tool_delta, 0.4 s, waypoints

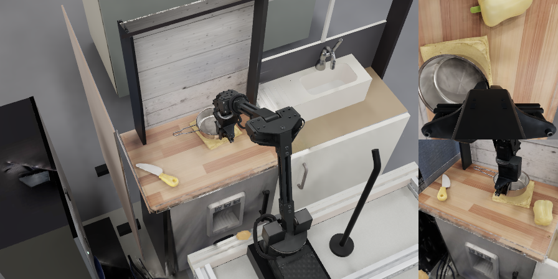R 36 1146 852, -5 100 8, 45 9 -89, 5. Camera 1196, 0 81 59, 100 0 0

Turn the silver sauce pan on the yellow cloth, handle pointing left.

R502498503501501505495
